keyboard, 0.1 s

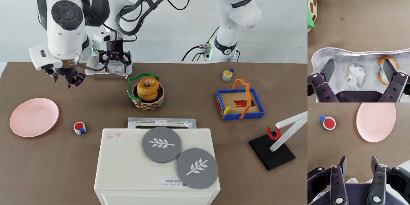R -298 637 554, -32 93 21, -90 -36 23, 47. L -158 853 813, -2 94 -35, -100 0 6, 88. Camera 887, 2 80 59, 100 -3 0

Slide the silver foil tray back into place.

L> a2 s5 e2
